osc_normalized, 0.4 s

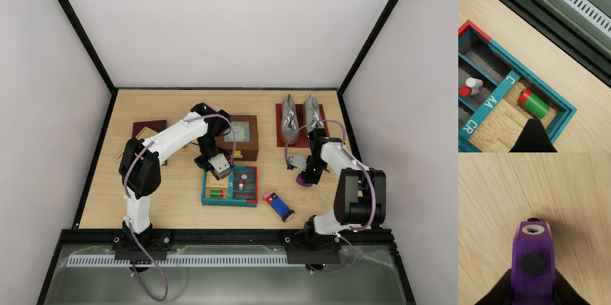R 229 -317 55, -1 0 -100, 90 -43 0, 24. L 188 35 164, -48 -21 -85, -59 79 14, 0. Camera -179 -1 961, 50 -1 -86, 0 -100 1

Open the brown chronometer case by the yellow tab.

[0.006, 0.000, 0.017, 0.000, -0.006, -0.006, -0.05, 0.000, 0.000, 0.000, 0.000, 0.000, 0.000, 1.00]
